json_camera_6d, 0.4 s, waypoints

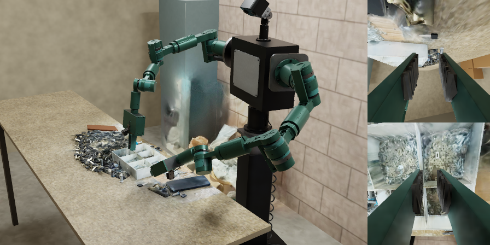R -243 114 1971, -10 97 23, -49 -25 83, 17. L -112 197 1700, -59 35 73, -71 23 -67, 25. Camera 862, 0 -94 -34
{"right": {"position": [-0.243, 0.114, 1.971], "rotation": [-0.864, 0.032, -0.503, -0.494, -0.248, 0.833], "gripper": 0.017}, "left": {"position": [-0.112, 0.197, 1.700], "rotation": [0.399, 0.910, -0.110, -0.706, 0.229, -0.671], "gripper": 0.025}}

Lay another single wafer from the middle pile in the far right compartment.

{"right": {"position": [-0.090, 0.115, 1.953], "rotation": [-0.968, 0.078, -0.239, -0.252, -0.312, 0.916], "gripper": 0.017}, "left": {"position": [-0.112, 0.197, 1.700], "rotation": [0.399, 0.910, -0.110, -0.706, 0.229, -0.671], "gripper": 0.026}}
